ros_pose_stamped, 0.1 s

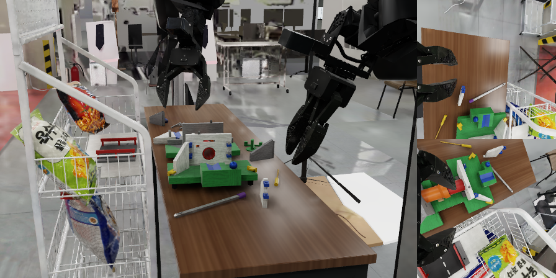R 531 -87 173, 23 41 -88, 88 -48 1, 84. L 369 287 166, 39 -10 -91, -1 -99 11, 29. Camera 698 1046 438, -20 -94 -29, -98 21 0
right_pose: {position: {x: 0.5309, y: -0.0868, z: 0.1728}, orientation: {x: -0.834, y: -0.496, z: -0.211, w: 0.121}}
right_gripper: {position: 0.0840}
left_pose: {position: {x: 0.3694, y: 0.2870, z: 0.1657}, orientation: {x: 0.978, y: 0.007, z: 0.200, w: 0.053}}
left_gripper: {position: 0.0290}

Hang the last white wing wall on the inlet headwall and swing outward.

right_pose: {position: {x: 0.5275, y: -0.1050, z: 0.1777}, orientation: {x: -0.823, y: -0.516, z: -0.202, w: 0.121}}
right_gripper: {position: 0.0836}
left_pose: {position: {x: 0.3675, y: 0.2810, z: 0.1620}, orientation: {x: 0.979, y: 0.034, z: 0.195, w: 0.059}}
left_gripper: {position: 0.0287}
